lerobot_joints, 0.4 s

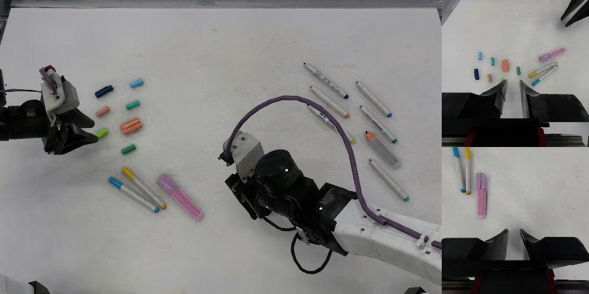R joints 46 87 37 7 0 -3, 248 -41 50, 49 53 -69, 74 -67 1, 24. L joints 15 100 62 -41 61 76, 349 263 104, 32 -81 -49, -93 -37 1, 33. Camera 4 1 802, 41 1 -91, 1 -100 -1
{"right_j1.pos": 46.2, "right_j2.pos": 87.2, "right_j3.pos": 36.8, "right_j4.pos": 6.7, "right_j5.pos": -0.2, "right_j6.pos": -2.7, "right_grip.pos": 26, "left_j1.pos": 14.8, "left_j2.pos": 100.1, "left_j3.pos": 62.4, "left_j4.pos": -41.2, "left_j5.pos": 60.5, "left_j6.pos": 76.2, "left_grip.pos": 36}

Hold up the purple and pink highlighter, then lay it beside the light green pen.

{"right_j1.pos": 58.2, "right_j2.pos": 91.9, "right_j3.pos": 43.3, "right_j4.pos": 10.0, "right_j5.pos": 10.6, "right_j6.pos": 6.7, "right_grip.pos": 27, "left_j1.pos": 14.8, "left_j2.pos": 100.1, "left_j3.pos": 62.4, "left_j4.pos": -41.2, "left_j5.pos": 60.5, "left_j6.pos": 76.2, "left_grip.pos": 37}
